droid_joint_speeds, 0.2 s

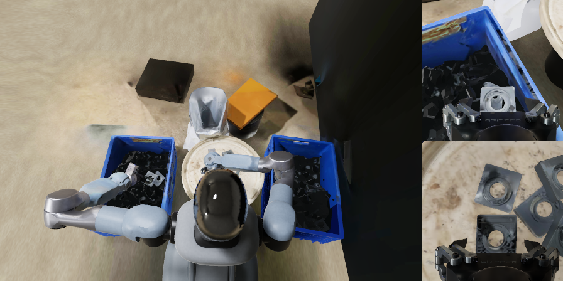R joints 5 73 -74 85 139 -15 66, 424 11 45, 15 0 -99, 12 -99 2, 97. L joints -11 -7 91 -97 -74 9 3, 385 413 70, 45 -21 -87, -43 -91 0, 90. Camera -129 30 1471, 48 0 -87, 3 -100 2

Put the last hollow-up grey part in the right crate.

[-0.06, 0.04, -0.01, -0.15, -0.01, -0.02, -0.09, 0.06, 0.00, 0.00, 0.00, 0.00, 0.02, 0.00, 0.03, 0.06]
